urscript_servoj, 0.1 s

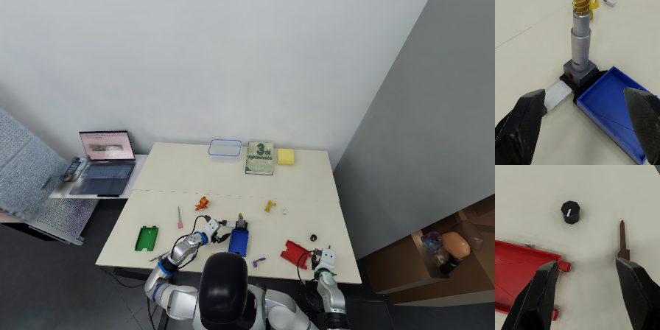R joints 48 -56 -45 -34 84 38 -14, 188 -345 95, 72 -17 -67, -25 -97 -3, 42. L joints -24 52 -13 -32 -53 51 -12, 295 66 113, 55 -67 -50, -77 -64 -1, 59. Camera -48 -63 1021, 62 3 -79, 2 -100 -2
servoj([0.8318, -0.9793, -0.7788, -0.5977, 1.4628, 0.6629, -0.2459]) # right
rq_move(124) # right
servoj([-0.4173, 0.9002, -0.2342, -0.5582, -0.9206, 0.8913, -0.2026]) # left
rq_move(69) # left

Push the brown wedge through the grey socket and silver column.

servoj([0.8311, -0.9473, -0.7154, -0.5209, 1.3771, 0.6333, -0.2008]) # right
rq_move(67) # left
